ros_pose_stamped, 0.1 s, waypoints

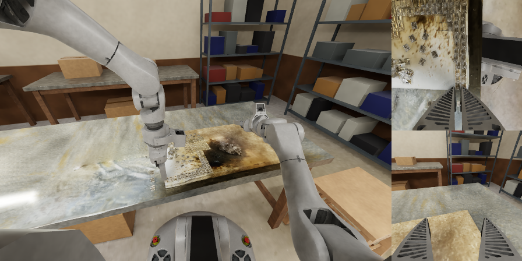R 519 -248 112, 91 -2 -42, -1 -100 2, 119. L 196 154 46, 0 0 -100, -96 -26 0, 12. Base. Camera -235 24 547, 84 0 -55, 0 -100 0
right_pose: {position: {x: 0.5191, y: -0.2483, z: 0.1118}, orientation: {x: 0.844, y: -0.001, z: 0.536, w: 0.011}}
right_gripper: {position: 0.1190}
left_pose: {position: {x: 0.1956, y: 0.1542, z: 0.0459}, orientation: {x: 0.795, y: -0.607, z: 0.002, w: 0.001}}
left_gripper: {position: 0.0120}
base: {forward: 0.0000, left: 0.0000, turn_left: 0.000}

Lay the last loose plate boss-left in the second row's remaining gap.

right_pose: {position: {x: 0.5190, y: -0.2483, z: 0.1119}, orientation: {x: 0.844, y: -0.001, z: 0.536, w: 0.011}}
left_pose: {position: {x: 0.1949, y: 0.1615, z: 0.0618}, orientation: {x: 0.792, y: -0.611, z: 0.003, w: 0.001}}
left_gripper: {position: 0.0537}
base: {forward: -0.0005, left: 0.0001, turn_left: 0.001}
